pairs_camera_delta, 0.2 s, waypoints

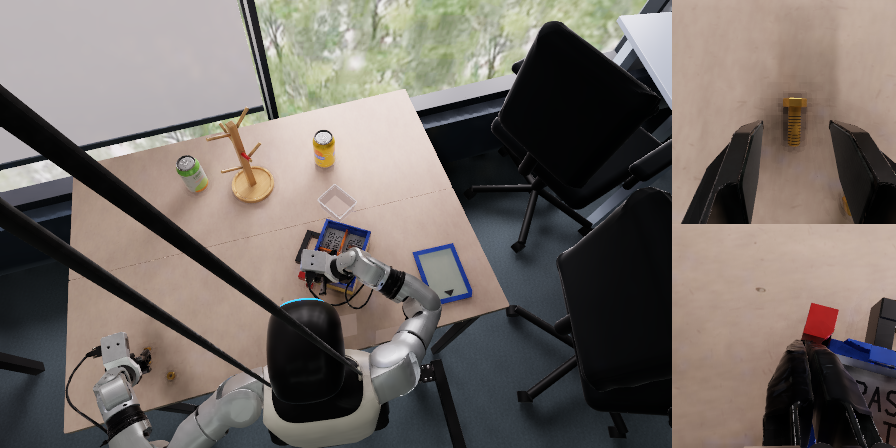R -67 138 1027, -69 32 65, 4 -88 48, 0. L -464 310 958, -17 -9 98, 95 -29 13, 38. Camera 1041, -2 -46 -89

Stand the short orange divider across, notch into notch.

R: position x=+0 y=+0 z=+0 rotation rx=+0.1 ry=+0.0 rz=+0.0 | L: position x=-4 y=-5 z=+24 rotation rx=+0.0 ry=-0.3 rz=+0.0 grip=+1
